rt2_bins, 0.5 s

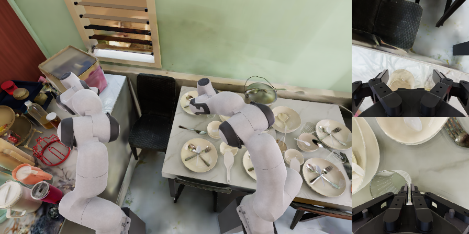R 637 -232 23, 6 -19 -98, -27 94 -20, 5. L 650 502 106, -1 -22 -98, -100 0 1, 85. Camera -172 43 1152, 57 -4 -82, -9 -100 -1

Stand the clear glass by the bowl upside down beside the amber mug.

0 129 132 148 128 128 128 255 109 92 138 89 127 129 0
